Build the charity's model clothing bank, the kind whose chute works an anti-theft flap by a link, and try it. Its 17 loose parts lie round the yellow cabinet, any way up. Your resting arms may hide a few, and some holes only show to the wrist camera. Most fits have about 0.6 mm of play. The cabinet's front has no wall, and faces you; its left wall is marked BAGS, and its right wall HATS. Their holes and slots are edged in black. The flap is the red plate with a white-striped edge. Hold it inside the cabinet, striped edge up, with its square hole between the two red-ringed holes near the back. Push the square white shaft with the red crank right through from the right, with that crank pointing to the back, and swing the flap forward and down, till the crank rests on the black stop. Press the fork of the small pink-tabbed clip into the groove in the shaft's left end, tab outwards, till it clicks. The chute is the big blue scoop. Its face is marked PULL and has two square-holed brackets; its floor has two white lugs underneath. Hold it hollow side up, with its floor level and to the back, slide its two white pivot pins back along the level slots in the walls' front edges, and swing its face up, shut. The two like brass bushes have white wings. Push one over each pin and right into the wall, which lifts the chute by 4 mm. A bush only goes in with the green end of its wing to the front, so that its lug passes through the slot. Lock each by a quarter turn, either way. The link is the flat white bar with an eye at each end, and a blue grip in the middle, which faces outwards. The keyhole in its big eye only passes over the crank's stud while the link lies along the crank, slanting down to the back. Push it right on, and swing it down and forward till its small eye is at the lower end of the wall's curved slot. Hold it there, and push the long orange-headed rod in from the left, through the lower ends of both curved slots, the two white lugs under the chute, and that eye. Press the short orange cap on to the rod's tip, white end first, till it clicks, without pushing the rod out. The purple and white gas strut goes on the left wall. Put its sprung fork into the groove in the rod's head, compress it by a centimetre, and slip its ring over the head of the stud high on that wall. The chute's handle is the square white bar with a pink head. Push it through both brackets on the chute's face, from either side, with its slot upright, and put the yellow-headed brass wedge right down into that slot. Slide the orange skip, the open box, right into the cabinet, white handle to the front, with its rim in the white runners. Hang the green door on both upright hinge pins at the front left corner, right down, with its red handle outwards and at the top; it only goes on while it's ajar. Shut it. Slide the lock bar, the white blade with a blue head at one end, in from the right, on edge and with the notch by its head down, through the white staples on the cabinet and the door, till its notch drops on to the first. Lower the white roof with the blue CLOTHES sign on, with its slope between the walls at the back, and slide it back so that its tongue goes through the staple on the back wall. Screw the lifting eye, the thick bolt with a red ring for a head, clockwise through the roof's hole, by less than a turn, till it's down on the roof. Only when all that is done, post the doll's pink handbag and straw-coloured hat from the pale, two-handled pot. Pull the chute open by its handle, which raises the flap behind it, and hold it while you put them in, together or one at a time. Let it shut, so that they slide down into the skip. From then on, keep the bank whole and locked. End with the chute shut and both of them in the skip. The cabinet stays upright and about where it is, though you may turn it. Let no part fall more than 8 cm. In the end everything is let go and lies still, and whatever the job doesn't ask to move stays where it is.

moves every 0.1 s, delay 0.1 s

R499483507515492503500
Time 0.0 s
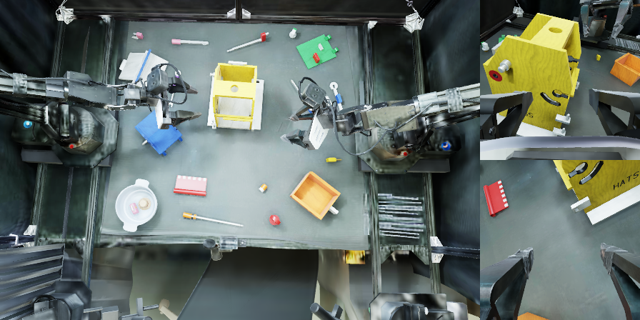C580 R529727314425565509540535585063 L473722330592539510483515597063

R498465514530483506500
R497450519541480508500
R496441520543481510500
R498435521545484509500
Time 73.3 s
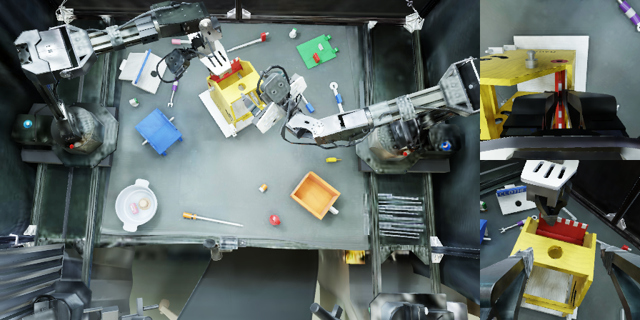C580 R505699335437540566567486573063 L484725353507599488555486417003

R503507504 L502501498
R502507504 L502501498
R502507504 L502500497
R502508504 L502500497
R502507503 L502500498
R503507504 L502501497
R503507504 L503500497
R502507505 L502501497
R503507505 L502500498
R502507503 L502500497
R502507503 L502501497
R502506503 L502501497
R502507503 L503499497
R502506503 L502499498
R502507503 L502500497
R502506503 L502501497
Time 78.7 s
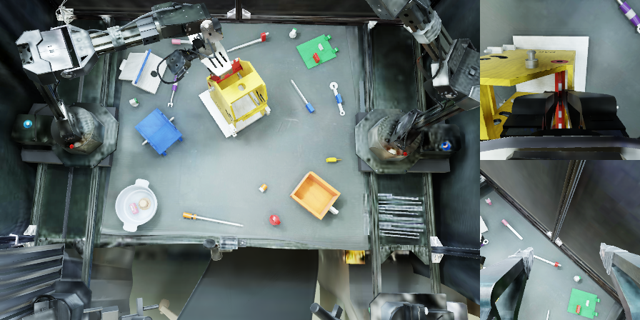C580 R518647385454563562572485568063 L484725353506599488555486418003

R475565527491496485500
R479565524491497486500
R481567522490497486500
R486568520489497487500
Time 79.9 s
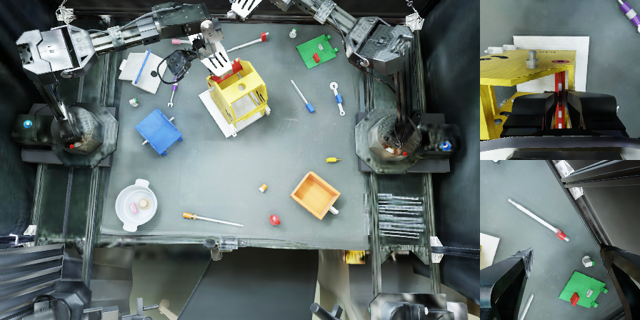C580 R506721402491596527553482583063 L484725353506599488555486418003

R506548502491499492500
R505527500494500495500
R503509502
R500498502
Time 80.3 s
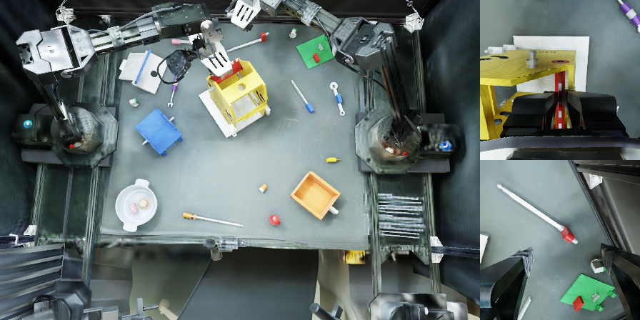C580 R508737402501599517550485585063 L484725353506599488555486418003

R499496502
R499496502
R499496502
R500497502
R500497502
R499496502
R499497502
R499496502
R499496501
R500496502
R500496502
R500496502
R500496502
R500496502
R500496502
R500496503
R500496502
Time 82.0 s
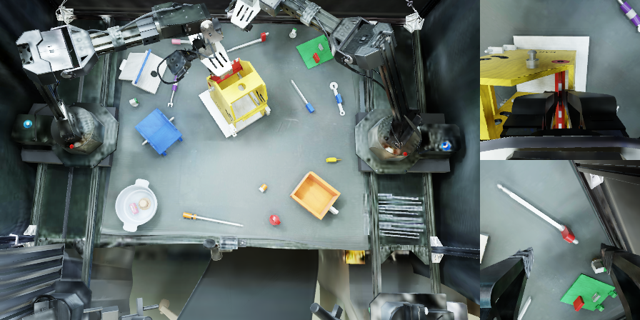C580 R508737403501599517550485585063 L484725353507599488555486418003

R500498501
R499497501
R499497501
R500497501
hold
R500498500
R506504498499498500460
R511509495497495499460
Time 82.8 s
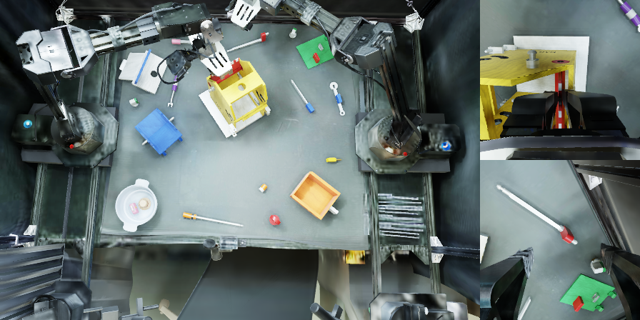C580 R508738403500599517550485585056 L484725353507599488555486418003

R515511493495494499460
R517509493495494499470
R516509492495494499483
R516510493495494499500
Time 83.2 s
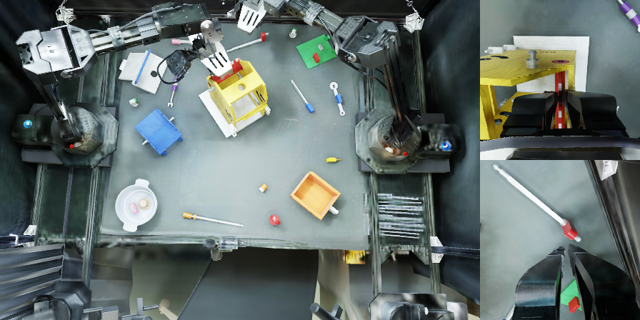C580 R512743401502599511543489590001 L484725353507599488555486418003

R516510492495494499500
R517510492495494499500
R515511493496495499500
R513512493496496499500
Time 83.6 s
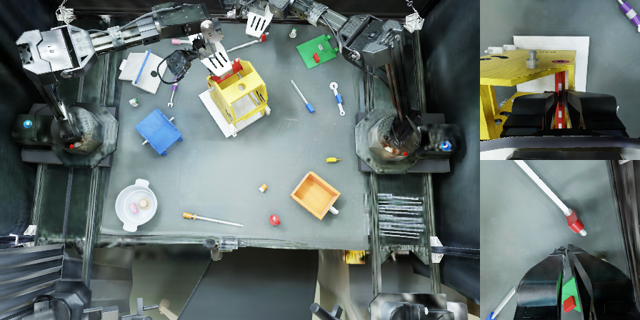C580 R518749399504600505535494593000 L484725353507599488555486418003

R509515496498497500500
R504517498
R502521499
R502524498
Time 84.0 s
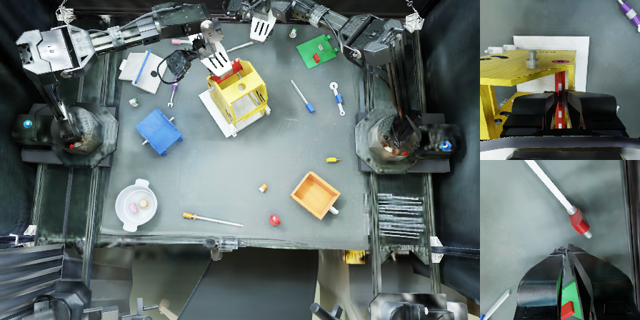C580 R520754398503600504532495595000 L484725353507599488555486418003

R502522501
R502515504
R500509508
R497503511
